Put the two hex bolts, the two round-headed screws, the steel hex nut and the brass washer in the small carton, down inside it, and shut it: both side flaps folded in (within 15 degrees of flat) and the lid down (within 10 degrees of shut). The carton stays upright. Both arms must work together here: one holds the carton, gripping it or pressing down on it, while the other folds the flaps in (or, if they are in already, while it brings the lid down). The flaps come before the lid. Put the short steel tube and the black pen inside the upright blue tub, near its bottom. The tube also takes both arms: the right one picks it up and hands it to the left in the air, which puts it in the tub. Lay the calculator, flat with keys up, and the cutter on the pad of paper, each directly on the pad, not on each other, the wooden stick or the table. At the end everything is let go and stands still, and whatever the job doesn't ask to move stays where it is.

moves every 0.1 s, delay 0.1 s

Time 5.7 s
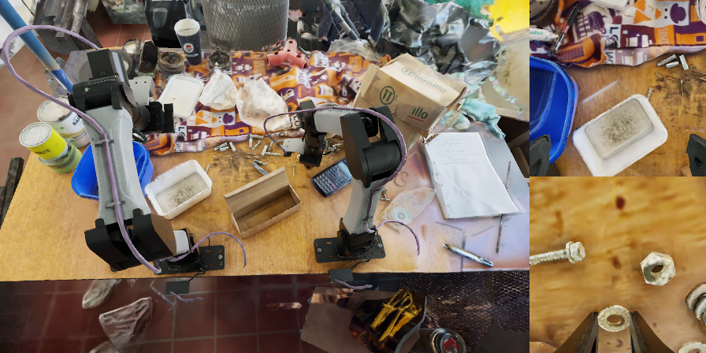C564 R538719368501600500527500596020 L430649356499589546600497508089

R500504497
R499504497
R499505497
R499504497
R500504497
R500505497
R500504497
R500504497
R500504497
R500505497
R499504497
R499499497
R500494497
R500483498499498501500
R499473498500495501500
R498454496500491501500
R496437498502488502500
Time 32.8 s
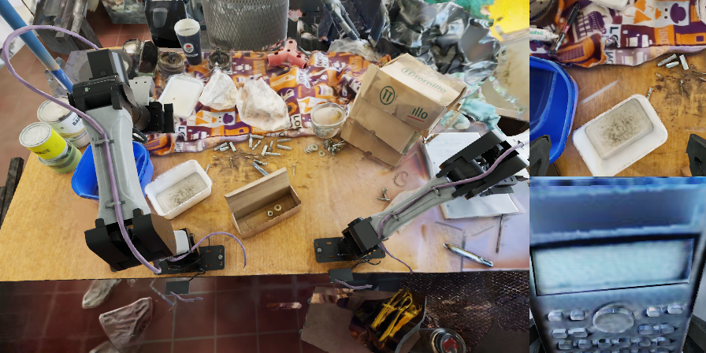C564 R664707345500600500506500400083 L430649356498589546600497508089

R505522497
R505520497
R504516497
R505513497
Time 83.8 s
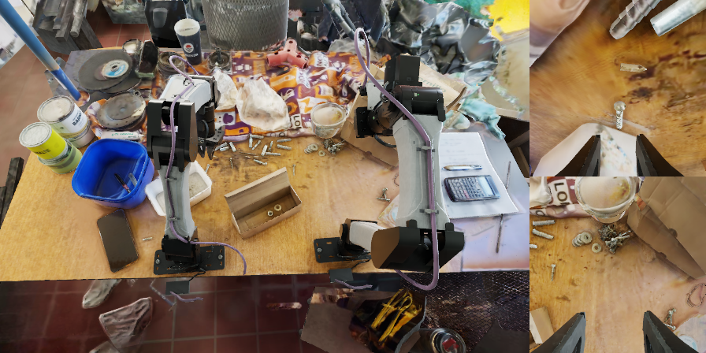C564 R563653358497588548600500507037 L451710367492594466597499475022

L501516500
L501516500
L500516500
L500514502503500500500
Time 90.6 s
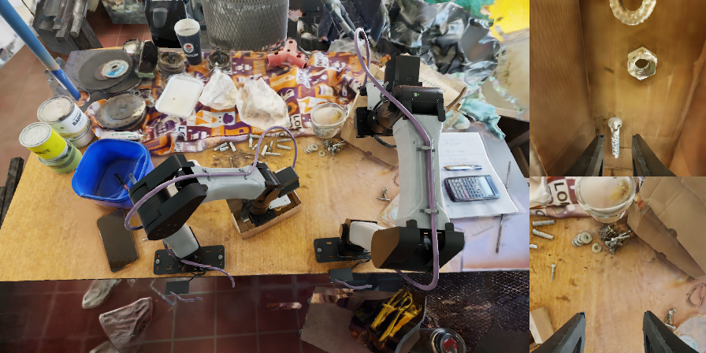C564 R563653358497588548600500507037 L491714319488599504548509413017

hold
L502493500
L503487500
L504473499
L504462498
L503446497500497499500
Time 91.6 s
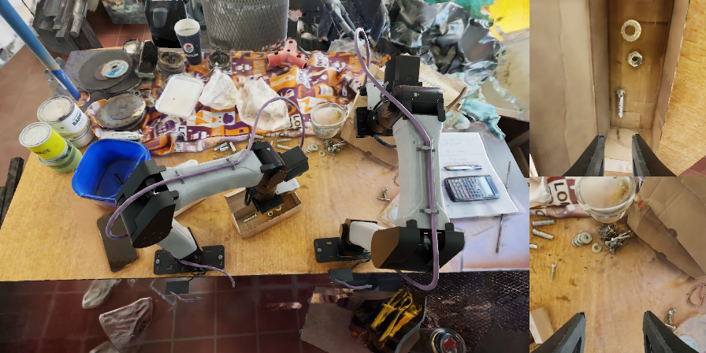C564 R563653358497588548600500507037 L497690321495600508550509414017

L487468525499489498500
L487486546500489497500
L491498560501491496500
L494514570501492494500
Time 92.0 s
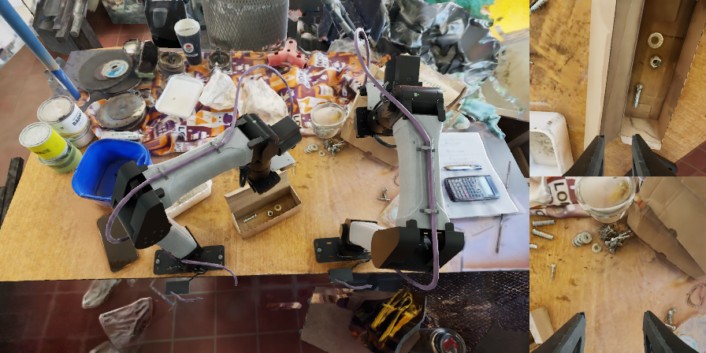C564 R563653358497588548600500507037 L494679331498600509561508421017

L498523577503493492500
L501533578505494490500
L503539578507495489500
L505540574508495489500
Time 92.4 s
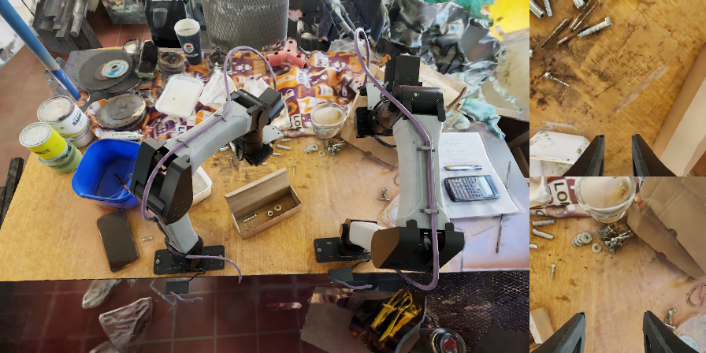C564 R563653358497588548600500507037 L490687353500600507570505429017

L506538572509495488500
L507532566509495489500
L507527561509495489500
L506522552508496491500
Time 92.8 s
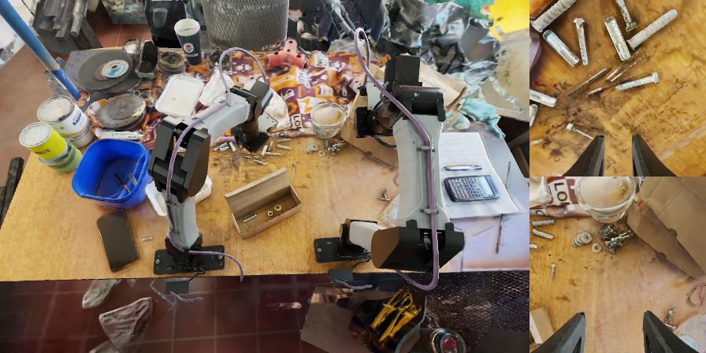C564 R563653358497588548600500507037 L489700371506599510576502435017

L505518544507497492500
L505514533505498494500
L504510526505498494500
L504506518504499495500
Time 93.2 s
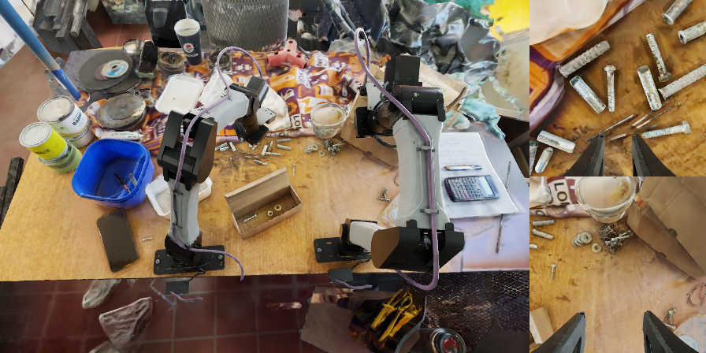C564 R563653358497588548600500507037 L490706382511599514578500438017

L503504513503499496500
L503503510502499497500
L502504509502500498500
L502504508502500498500
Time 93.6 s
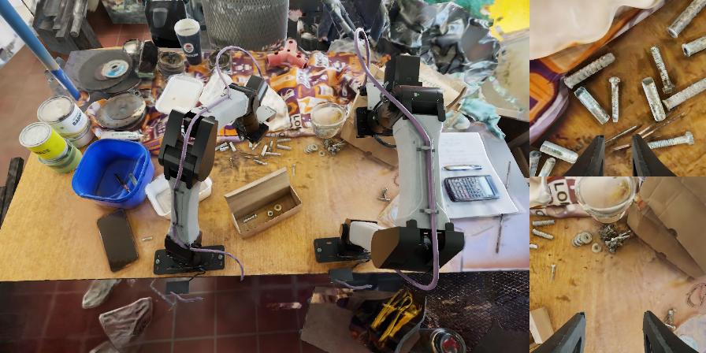C564 R563653358497588548600500507037 L490707384512598515578500438017

L502504508
L501503507
L501502505
L501500503
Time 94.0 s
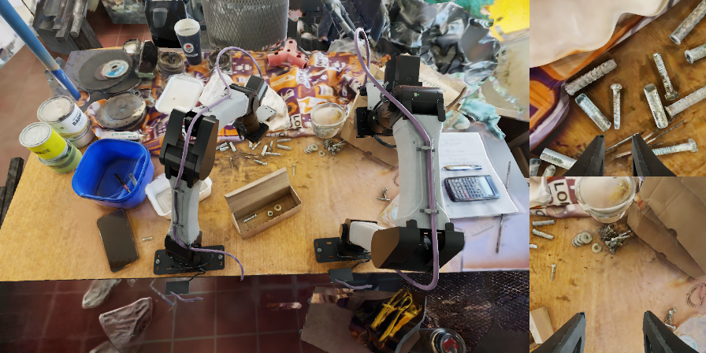C564 R563653358497588548600500507037 L491708385513598516578499438017

L501499502
hold
hold
hold
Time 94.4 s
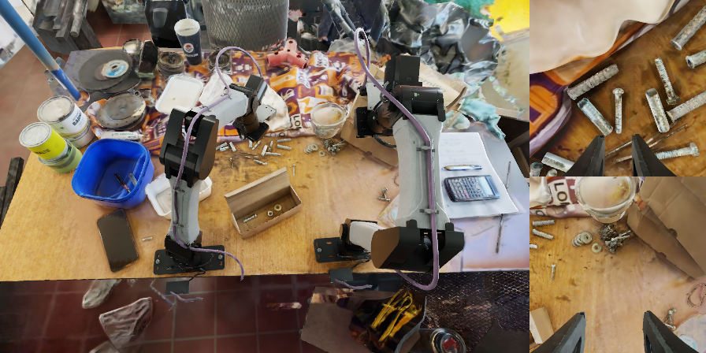C564 R563653358497588548600500507037 L491708386514598517578499438017

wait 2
L501505501
L502510502
L503518505
L504524506
L505524505
L504521504
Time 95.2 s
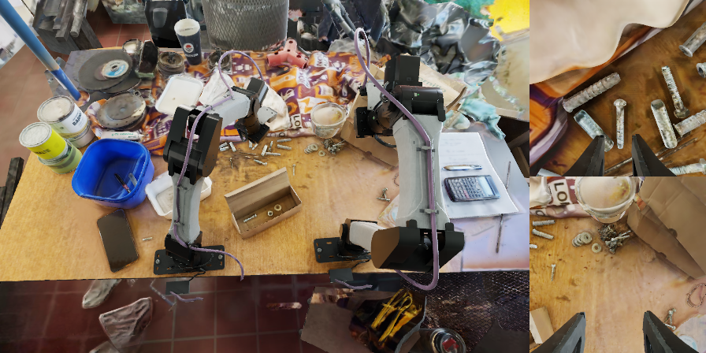C564 R563653358497588548600500507037 L492713387514598516578499438017

L504516502
L502515500
L501513498
L500512496
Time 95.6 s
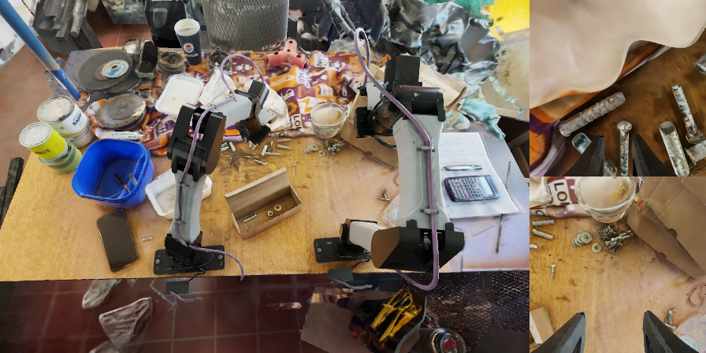C564 R563653358497588548600500507037 L493716390515597518578500438017

L499510494
L499508493
L499508492
L499508492
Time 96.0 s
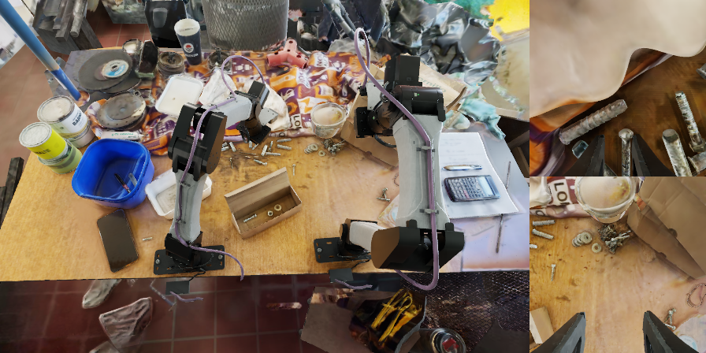C564 R563653358497588548600500507037 L493717391515597519578500438017

L498508492497499501495
L499507493498499501495
L500504496499499500493
L500502497499499500494
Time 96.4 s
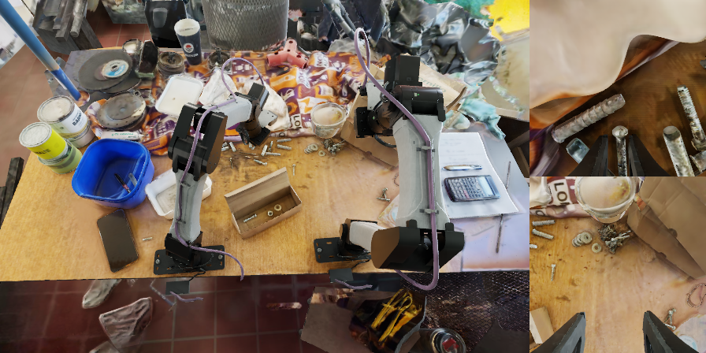C564 R563653358497588548600500507037 L492719389514598517579499438012

L501500500500500500495
L501500499500500500495
L501500500500500500495
L500500500500500500495
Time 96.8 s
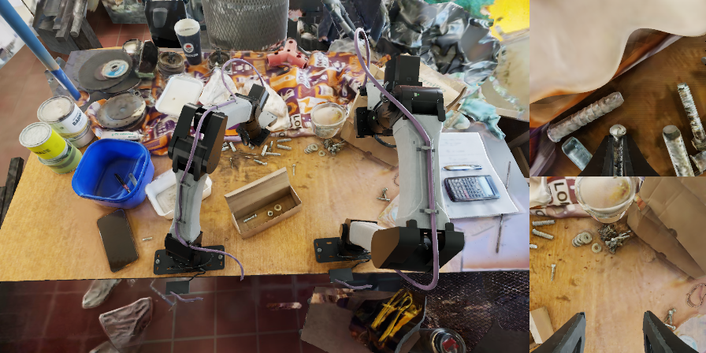C564 R563653358497588548600500507037 L492719389514598517579499438005

L500500500500500500506
hold
hold
hold
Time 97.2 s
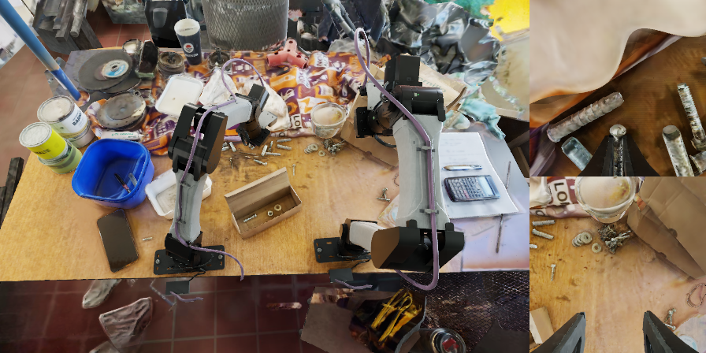C564 R563653358497588548600500507037 L492719389514598517579499439005

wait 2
L502494498
L503489497
L503479497500501500500
L502469498500502501500
L501452498501504501500
L501437499503505501500
L506425484504508501500
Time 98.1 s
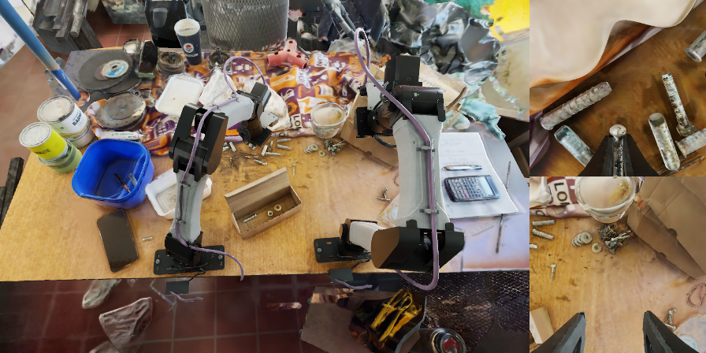C564 R563653358497588548600500507037 L493716387513598513578498438006

L512420467505510501500
L517423448504512502500
L519429437503512504500
L517444428501511505500
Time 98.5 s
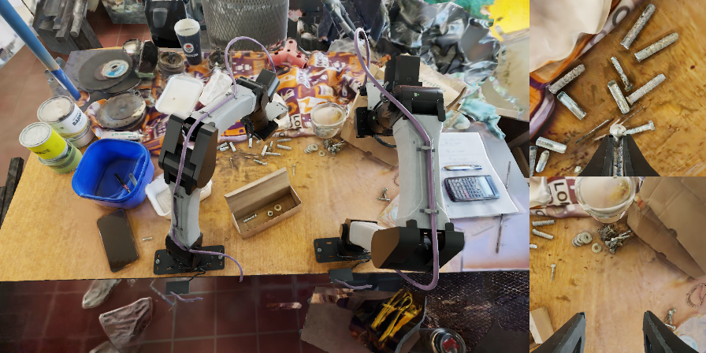C564 R563653358497588548600500507037 L500694378516597516571500430006

L515456424500509506500
L514472422500508506500
L514481423501506506500
L513493430501505505500
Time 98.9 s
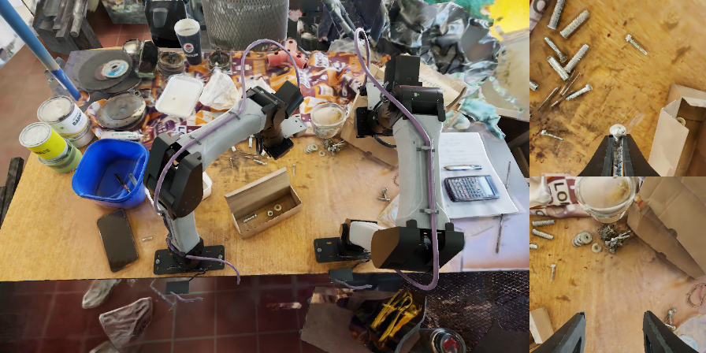C564 R563653358497588548600500507037 L508682353515598514559503419006

L511500439502504504500
L506513458503502503500
L503523473504501502500
L501533491506501500500
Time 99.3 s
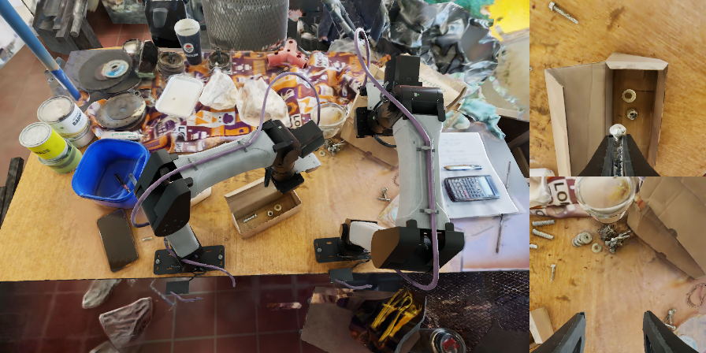C564 R563653358497588548600500507037 L513686331510599510550504413006

L502537503507502499500
L504536510507501497500
L508534511507501496500
L510533511506501496500
